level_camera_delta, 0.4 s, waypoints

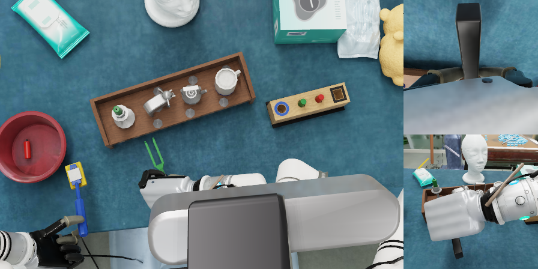R -81 988 51, -11 89 44, -92 7 -38, 17, tips -6 78 129, -6 121 135, -13 89 82, -31 89 77, -50 95 73. L -248 949 -38, 74 29 60, 2 89 -46, 17, tips -6 73 128, -5 116 135, 6 83 82, 24 84 76, 43 90 74. Camera 1111, 0 99 15, 100 0 0

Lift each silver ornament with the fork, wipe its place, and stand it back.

R546526539507486511483t500499500i500500500 L500500500500500500483t500499500i500499500r500500500
